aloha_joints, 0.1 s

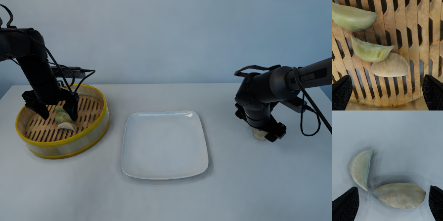R joints 17 113 -61 -46 44 108, 382 -286 37, 29 -42 -86, -83 -56 -1, 77. L joints 1 118 -90 -3 67 8, 407 294 82, -1 1 -100, -10 -99 -1, 78. Camera -27 -13 513, 72 0 -70, -1 -100 -2
[0.023, 2.064, -1.578, -0.052, 1.168, 0.136, 0.79, 0.305, 1.966, -1.071, -0.809, 0.760, 1.887, 0.78]

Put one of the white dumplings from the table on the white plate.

[0.023, 2.064, -1.578, -0.052, 1.168, 0.136, 0.78, 0.287, 1.987, -1.058, -0.822, 0.729, 1.904, 0.77]
